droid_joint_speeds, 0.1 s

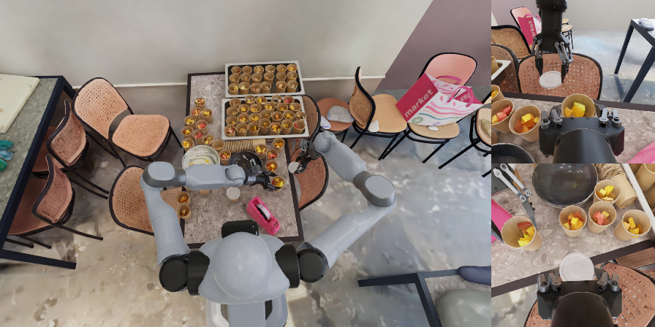R joints -139 -34 88 77 43 -23 -61, 535 -316 94, 9 30 -95, 96 -28 0, 74. L joints 146 72 -88 -94 -87 7 5, 445 -212 114, 10 -78 -62, -99 -13 0, 69. Camera -85 -9 1356, 47 -3 -88, -7 -100 -1

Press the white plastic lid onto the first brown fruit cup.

[0.10, 0.04, -0.01, 0.09, -0.06, 0.01, -0.10, 0.25, 0.07, 0.13, 0.02, 0.18, 0.08, -0.08, 0.17, 0.31]
